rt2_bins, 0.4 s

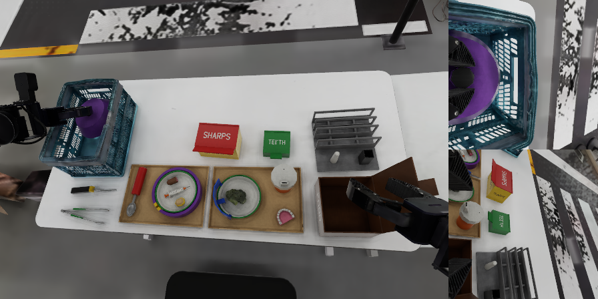R 319 -395 284, 66 39 -64, 12 -90 -42, 84. L 634 413 132, 62 -18 -76, -11 -98 15, 29. Camera 143 -205 858, 41 16 -90, 4 -99 -16

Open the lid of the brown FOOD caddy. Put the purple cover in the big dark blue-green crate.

0 128 128 128 128 128 128 33 127 123 105 151 127 129 255
